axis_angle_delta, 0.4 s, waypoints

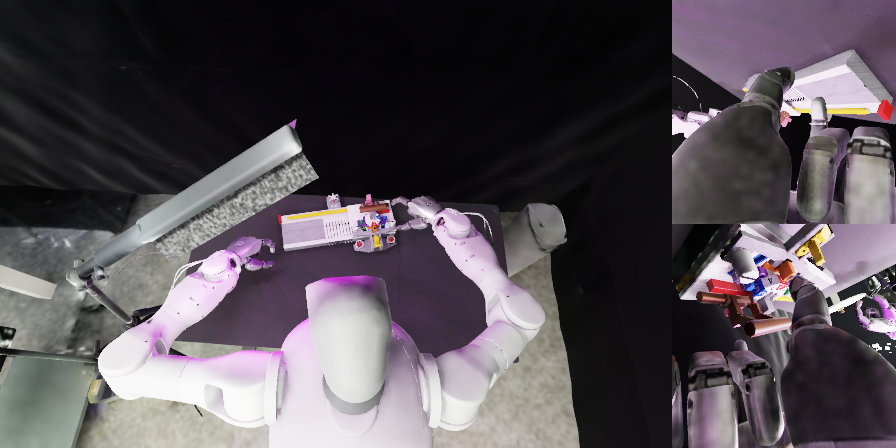R 557 -180 126, 10 54 -84, -96 -16 -22, 77, tips -55 -53 200, -54 -146 200, -26 -79 97, -5 -80 91, 14 -85 82. L 402 261 122, -1 -48 -88, 100 6 -4, 32, tips -43 82 193, -43 123 194, -22 83 95, -3 85 90, 15 90 78. Camera 7 29 1301, 40 1 -91, 1 -100 -1

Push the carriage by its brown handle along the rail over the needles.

right position: 0.0 0.1 -1.2; rotation: 0.56 0.38 0.74 0.1; gripper: 8.0; ring: 0.0 0.0 0.0
left position: 0.0 0.0 0.0; rotation: 0.90 0.39 -0.19 0.1; gripper: 3.3; thumb: 0.0 0.0 0.0; index: 0.0 -0.1 0.0; middle: 0.0 0.0 0.0
